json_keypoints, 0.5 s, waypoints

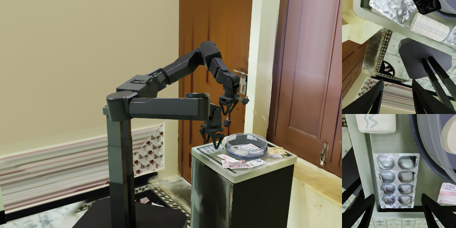R 475 4 31, 1 1 -100, 75 -66 0, 73. L 512 200 129, -9 3 -100, -35 -94 0, 43. Base. Camera 792 -1680 804, -28 90 -34, 96 29 0
{"right": {"points": [474.2, 3.0, 150.9, 440.5, 35.0, 30.9, 509.7, -26.5, 30.8]}, "left": {"points": [522.8, 196.5, 248.0, 500.9, 170.9, 128.6, 523.1, 229.8, 128.5]}, "base": [0.0, 0.0, 0.000]}

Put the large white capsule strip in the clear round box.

{"right": {"points": [472.1, 2.5, 135.9, 437.2, 33.8, 16.1, 506.9, -27.6, 15.7]}, "left": {"points": [522.6, 196.4, 248.0, 501.0, 171.3, 128.5, 523.0, 229.4, 128.5]}}
